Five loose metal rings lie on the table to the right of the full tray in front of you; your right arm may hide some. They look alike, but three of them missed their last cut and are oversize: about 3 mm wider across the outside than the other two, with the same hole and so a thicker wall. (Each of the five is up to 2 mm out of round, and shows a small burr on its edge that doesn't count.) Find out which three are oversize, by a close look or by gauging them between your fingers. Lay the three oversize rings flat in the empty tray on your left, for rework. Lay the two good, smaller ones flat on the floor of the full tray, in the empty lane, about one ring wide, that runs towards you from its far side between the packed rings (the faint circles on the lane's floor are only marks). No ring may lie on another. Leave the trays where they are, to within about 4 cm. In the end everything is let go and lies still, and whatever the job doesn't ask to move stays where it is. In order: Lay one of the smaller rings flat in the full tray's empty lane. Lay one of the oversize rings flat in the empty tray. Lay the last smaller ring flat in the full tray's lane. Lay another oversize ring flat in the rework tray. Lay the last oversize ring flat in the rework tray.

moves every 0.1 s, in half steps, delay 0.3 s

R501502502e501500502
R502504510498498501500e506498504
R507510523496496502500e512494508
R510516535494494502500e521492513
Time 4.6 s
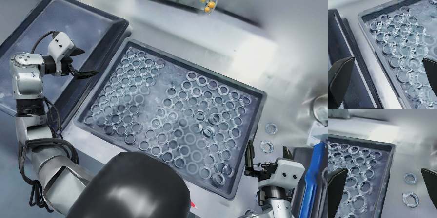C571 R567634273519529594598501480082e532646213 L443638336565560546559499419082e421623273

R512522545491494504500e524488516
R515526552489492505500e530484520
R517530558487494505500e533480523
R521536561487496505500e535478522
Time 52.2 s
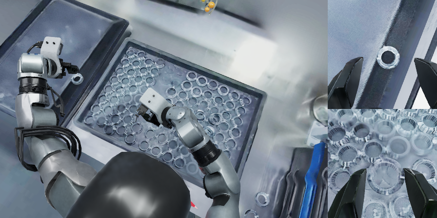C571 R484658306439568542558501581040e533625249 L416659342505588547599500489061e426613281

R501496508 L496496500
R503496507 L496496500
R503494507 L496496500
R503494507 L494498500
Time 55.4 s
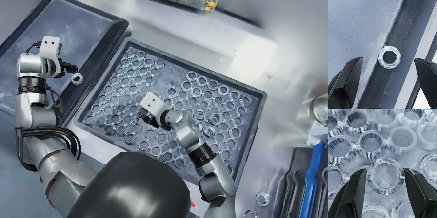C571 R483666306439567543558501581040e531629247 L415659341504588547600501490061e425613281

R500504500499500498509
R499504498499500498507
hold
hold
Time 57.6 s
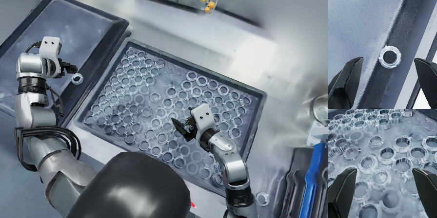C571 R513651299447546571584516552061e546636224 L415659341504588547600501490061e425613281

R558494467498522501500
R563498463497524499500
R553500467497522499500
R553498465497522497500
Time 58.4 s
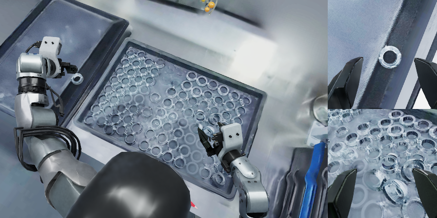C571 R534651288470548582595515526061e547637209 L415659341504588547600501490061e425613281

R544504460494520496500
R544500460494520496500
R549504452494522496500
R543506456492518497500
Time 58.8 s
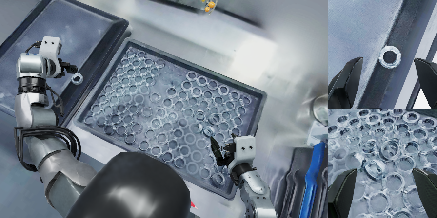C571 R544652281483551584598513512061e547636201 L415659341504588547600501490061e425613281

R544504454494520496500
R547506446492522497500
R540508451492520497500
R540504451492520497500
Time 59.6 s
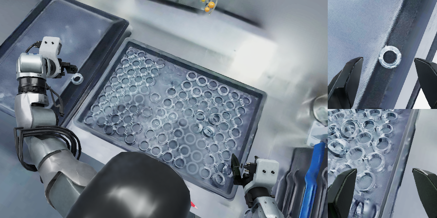C571 R559653266506557582599508487061e543634190 L415659341504588547600501490061e425613281

R544512439490522496500
R542514435488524496500
R542518435488524496500
R542518435488524498500
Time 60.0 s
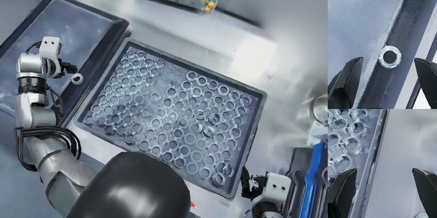C571 R566654256518560578596504474061e540633184 L415659341504588547600501490061e425613281

R532516448491518499500
R524520460492516501500
R519526466490514502500
R515528468488512503500e497490488
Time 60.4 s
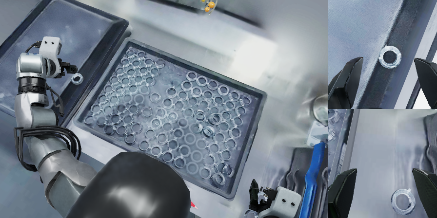C571 R573657246529564571592501461061e537631179 L415659341504588547600501490061e425613281

R513528469488510503500e497488488
R507524475491508504500
R505520481493508505500
R504520479493508505500
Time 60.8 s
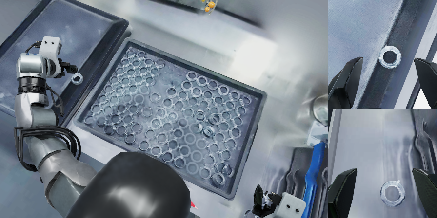C571 R576659242534566566589500455061e535631178 L415659341504588547600501490061e425613281

R503520477492508506500
R503520477492506506500
R502518480493506503500
R501514487494504502500
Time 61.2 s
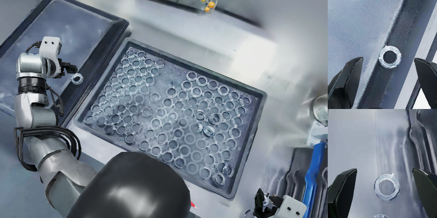C571 R577662240536569563587499451061e535631177 L415659341504588547600501490061e425613281

R500510489
R499508487
R499508487
R499508487
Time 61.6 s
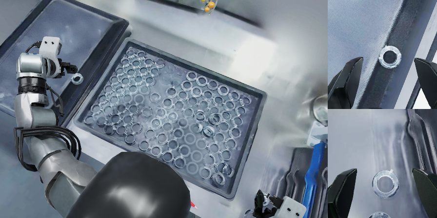C571 R577663239537570562586500449061e534631177 L415659341504588547600501490061e425613281

R500506489
R500506489
R499508487
R500506489
R500506489
R500506489
R500506489
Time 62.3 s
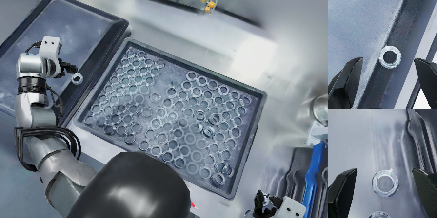C571 R578664238537570561586500449061e534631177 L415659341504588547600501490061e425613281

R500506489
R500506489
R500506489
R500506489
R499504492
R499504492
R500504494
R501504493
R501504491
R501504491
R500504494
R500504494
R500504494
R498530486
R495556478
R498568479
R500562489
R500548494
R497538493
R498522494
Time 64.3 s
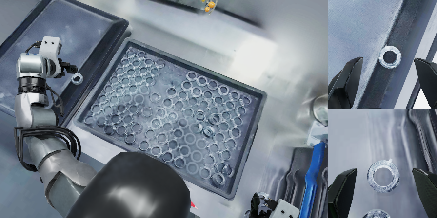C571 R577672236537571560585500448061e531631176 L415659341504588547600501490061e425613281

R498512494
R498506494498498501464
R498504494498498501464
R498504494498500501476
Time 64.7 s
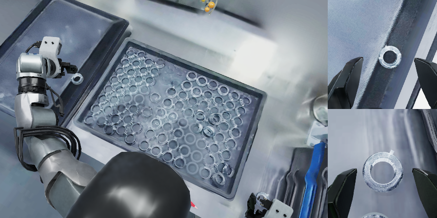C571 R577677236537571560585500448061e530633177 L415659341504588547600501490061e425613281

R499504492498500501483
R499504492498500501482
R500504494498500501482
R498480496499500503490 L523492497502510490505
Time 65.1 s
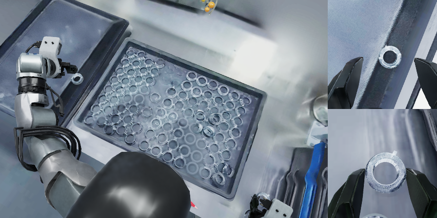C571 R577677236537570561586500448043e530633177 L415659341504588547600501490061e425613281

R495456498500500504490 L546486492504522479505
R485438521508496514490 L564478493509528470500
R476440540515494520490 L570472497512528467500
R477458538513494521490 L556474500511522474500
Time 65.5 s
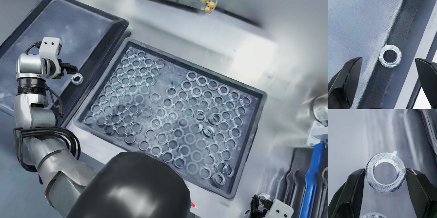C571 R577676236537571561586500448043e531633177 L416659341507588546599499488064e425613281

R474464541514492522490 L559470502515524472500
R471464551513488525490 L565470499518528471500
R477474538510490520490 L550476501514520477500
R475482534509490522490 L557474502517522473500
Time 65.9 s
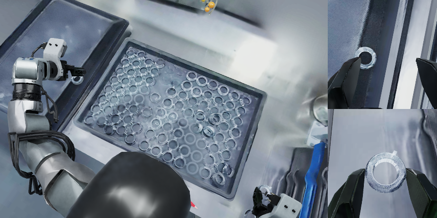C571 R574666243528569567587512452043e535633179 L425656339527584547595485473065e422614277

R474480541511488526490 L562472498518524471500
R469468561517482530490 L574470495523530467500
R465468562517480532490 L575466497525530466500
R461472562517478536490 L575464497529528464500
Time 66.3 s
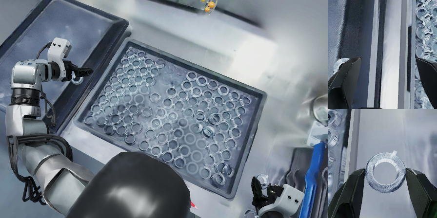C571 R571661251516565574587526459043e539634185 L433654338544575549588475460065e420616275

R457472563518478538490 L573466494529528464500
R456470561516478539490e533486538 L572466492529526464500
R454470562518476538490e531484537 L572464492531526465500
R452468563518476538490 L571466488532526467500
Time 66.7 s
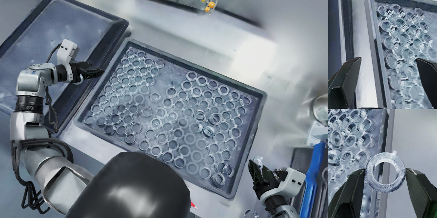C571 R566654264496557582585545473043e546634194 L446650337565558548574466442065e419621272

R451466566520478537490 L570466486532526467500
R450464562518478538490 L567466485532524467500
R447466561516478539490 L569470482530524468500
R463476537511484526490 L547480487522516480500
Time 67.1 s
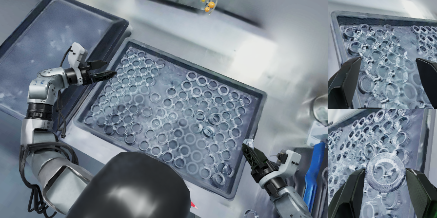C571 R559649275475545586576564489043e550633202 L458646336582536545557464426065e421627270

R461476536509484527490e510490528 L546478485522516480500
R455468542512482530490e508488536 L553476482523516477500
R460466540513486525490 L548480485519514479500
R458468539511486526490 L545478484522514480500
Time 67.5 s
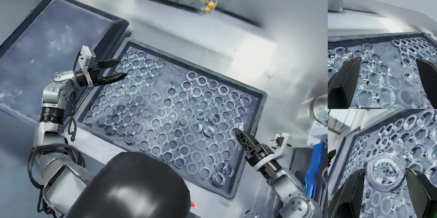C571 R551644285459532586564577502043e552633211 L468642334591516539542468415065e425633270

R451464544511484528490 L552478479524516479500
R456466540511484526490 L546482481520514481500
R453468539509486527490 L548480480522514480500
R449464543507486527490 L553476476523516477500
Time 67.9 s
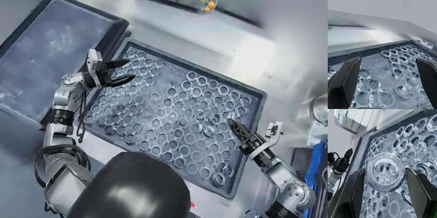C571 R545639292449520583552585512043e552632217 L476639331595500532531475408065e429637270

R451464540508486525490 L549480478519514479500
R453464539505486524490 L552478474521516478500
R448462541506486526490 L560474473525516477500
R453464537505488522490 L553476476521514478500
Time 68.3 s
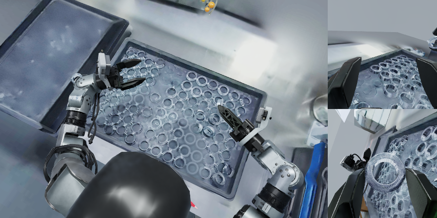C571 R536634300440508580538591519043e550631226 L485636328596484524521484404065e435640270

R455466534502490521490 L557474474520514481500
R455462538502490521490 L564470471521516478500
R460464534503492518490 L560470473519514479500
R465468530500492515490 L557474476518514482500
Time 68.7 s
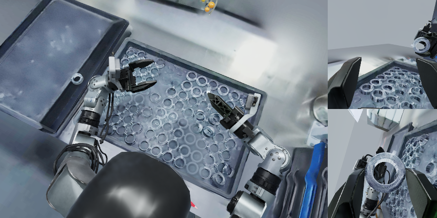C571 R528630307435499576525594522043e547629234 L494632324595470513512494401065e442643272

R469470526499494513490 L554474480517512484500
R469470526501494513490 L555472482514512486500
R478476515502494510490 L538482487509508490500
R481474517502496510490 L522490491505506496500
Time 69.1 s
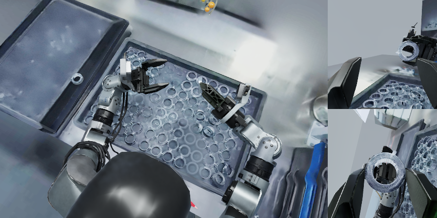C571 R522626312432494573515596522043e545627239 L503627321591458503505504400065e450643274

R478474515501494508490 L512496493
R477474518501494508490 L510494492
R483476516500496506490 L510492492
R484482513500496504490 L510492492
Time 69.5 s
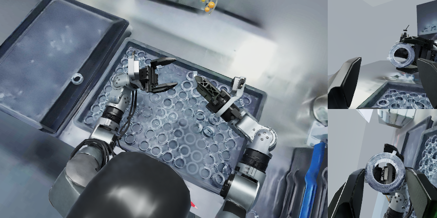C571 R518624316431492572509597520043e543625243 L508625320589454498503508400065e455642276

R486482512500496504490 L510492492
R486480512 L510492492
R483480511500496504490 L510492492
R487480510 L510492492e493496505
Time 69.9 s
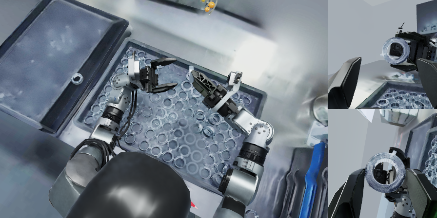C571 R516622318430490571506598519043e542622246 L508625320589455498502508400065e455642276

R492482506 L510492492e493496505
R494486502 L508492492500504496500
R494486500 L508494492500504494500
R494486500 L507494495
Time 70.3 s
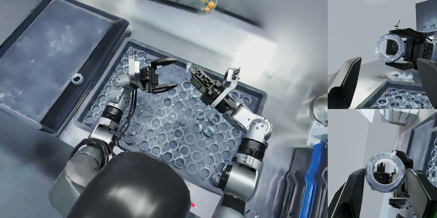C571 R515621320430490571504598517043e541620248 L508625320590456497502510400065e454642276

R494486500 L508494494
R494486500 L508492492
R494486500 L508490492
R494486500 L508490492
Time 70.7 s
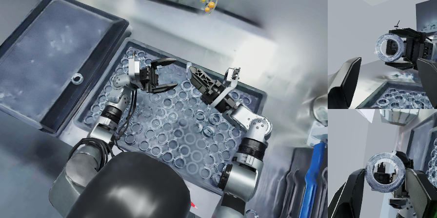C571 R515621320430491571504599517043e541619248 L508625320589455498502509400065e453642276

R496488502 L508490492
R498490501 L508490492
R498490501 L507490495
R498492501 L505494496
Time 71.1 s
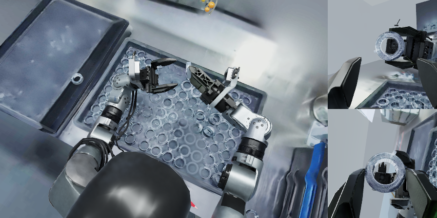C571 R514621320430490570504598517043e541619248 L508625320589455498502509400065e454642276

R498492501 L504496498
R498492501
R500492500
R498492501
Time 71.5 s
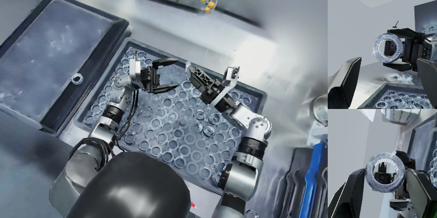C571 R514621320429490570503598518043e541619248 L509624319588453496501510400065e454642276

R498492501
R500492500
R500492500
R498492501
R500492500
R500492500
R500492500
R500492500
R500492500
R500494500
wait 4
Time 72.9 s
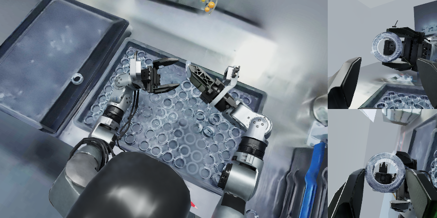C571 R514620320429489570503598518043e541619248 L510624319588453496501510400065e454642276

L521488498
L542474498
L549472497
L540480497
L521492498
L510498498
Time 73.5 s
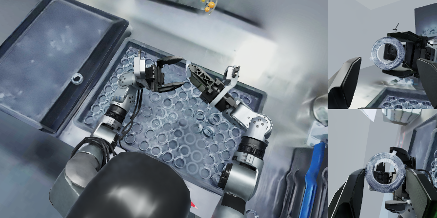C571 R514620320429489570503598519043e541619248 L514621319588452496501509400065e456641277

L504500498501500502460
L504500498501500502460
L502500499501500502473
L503500497501500502484
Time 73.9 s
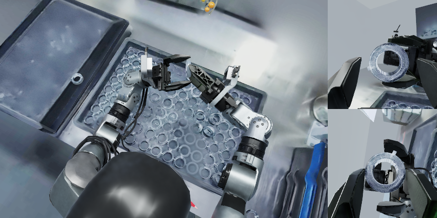C571 R514620320429489570503598519043e541619248 L517619319588453496500509400059e458641277

L503502497501500502484
L501502497501500502484
R498502501500500500519
R498502501500500500519 L501502497
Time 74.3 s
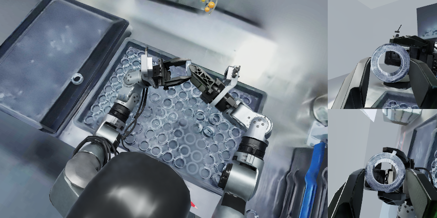C571 R514619320429489570503598519043e541619248 L517619319588453497501509400042e458641277

R497502499500500500515
hold
hold
hold
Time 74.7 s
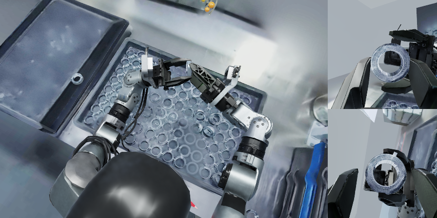C571 R514619320429489570503598519060e541619248 L517619319588453497501509400042e458641277

R500504500
R514506486 L479514502498500505490
R527508471499502498500 L458524504495500509490
R536506466501504493500 L437530511490496513490
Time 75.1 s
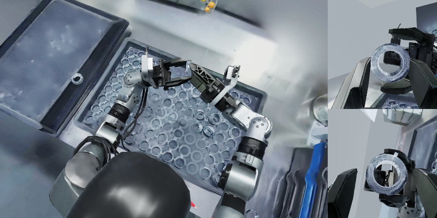C571 R514619320429489570503598519061e541619248 L517619319588453496501509400042e457641277

R531500470504504490500 L429528516486494512490
R520498481503504492500 L449516512489494509490
R521502478501504493500 L448514515487494510490
R529506475501508491500 L440518518484492513490
